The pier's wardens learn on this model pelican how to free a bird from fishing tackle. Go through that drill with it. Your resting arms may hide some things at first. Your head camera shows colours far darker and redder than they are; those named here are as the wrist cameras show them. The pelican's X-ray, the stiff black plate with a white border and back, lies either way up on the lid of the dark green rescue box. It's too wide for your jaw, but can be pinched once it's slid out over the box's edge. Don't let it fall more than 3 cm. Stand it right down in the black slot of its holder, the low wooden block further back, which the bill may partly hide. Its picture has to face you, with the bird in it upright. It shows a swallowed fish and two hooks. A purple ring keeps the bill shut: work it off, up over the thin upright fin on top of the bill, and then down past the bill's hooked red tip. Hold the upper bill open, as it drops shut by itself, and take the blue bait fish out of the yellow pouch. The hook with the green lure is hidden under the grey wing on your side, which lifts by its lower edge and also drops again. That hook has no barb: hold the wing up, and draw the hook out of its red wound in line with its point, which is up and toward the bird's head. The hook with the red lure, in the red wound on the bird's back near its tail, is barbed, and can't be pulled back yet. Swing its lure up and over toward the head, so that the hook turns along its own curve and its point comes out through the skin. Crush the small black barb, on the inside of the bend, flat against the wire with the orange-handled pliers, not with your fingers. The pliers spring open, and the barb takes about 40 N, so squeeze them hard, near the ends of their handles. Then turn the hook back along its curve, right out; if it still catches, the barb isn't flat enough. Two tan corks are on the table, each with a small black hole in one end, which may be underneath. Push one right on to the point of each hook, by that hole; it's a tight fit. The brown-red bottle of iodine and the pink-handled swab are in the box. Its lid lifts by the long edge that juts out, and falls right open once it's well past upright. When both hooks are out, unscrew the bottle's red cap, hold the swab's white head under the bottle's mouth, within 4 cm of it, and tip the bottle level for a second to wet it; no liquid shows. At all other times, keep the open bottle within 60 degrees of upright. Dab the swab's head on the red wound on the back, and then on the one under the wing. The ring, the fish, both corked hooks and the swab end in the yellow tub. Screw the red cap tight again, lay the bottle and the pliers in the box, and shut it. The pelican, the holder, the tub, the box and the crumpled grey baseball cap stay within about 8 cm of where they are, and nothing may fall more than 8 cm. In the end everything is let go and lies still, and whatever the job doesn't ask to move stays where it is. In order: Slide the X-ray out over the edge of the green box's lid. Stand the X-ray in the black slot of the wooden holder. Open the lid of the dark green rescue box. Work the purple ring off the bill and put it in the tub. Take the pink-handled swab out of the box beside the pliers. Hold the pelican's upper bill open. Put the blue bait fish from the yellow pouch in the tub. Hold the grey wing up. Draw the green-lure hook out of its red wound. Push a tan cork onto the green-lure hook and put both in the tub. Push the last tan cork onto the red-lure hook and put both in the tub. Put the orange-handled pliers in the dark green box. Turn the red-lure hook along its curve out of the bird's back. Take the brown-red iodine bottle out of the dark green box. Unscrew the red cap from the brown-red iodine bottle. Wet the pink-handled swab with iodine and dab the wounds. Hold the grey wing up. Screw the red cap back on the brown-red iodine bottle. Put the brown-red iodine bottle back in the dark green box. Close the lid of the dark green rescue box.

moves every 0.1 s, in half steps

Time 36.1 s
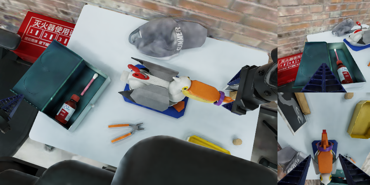C575 R568673294484598506468500405069e613608231 L413676297560532574578499437005e383598209

R493532498 L563518526479494507500
R496532499 L562522524482496508500
R496532499 L563524526482500510500
R494532500 L564524528482500508505
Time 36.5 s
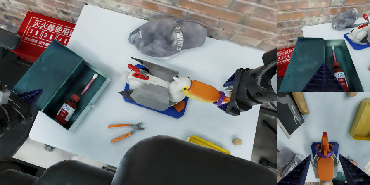C575 R567679294483598506468500405069e611611231 L425682303555547570580495440003e381595213

R497520497 L541512516490500503505
R497520497 L538514515491500505505
R496526501 L547530522485500511500
R494532500 L564528529483504512500
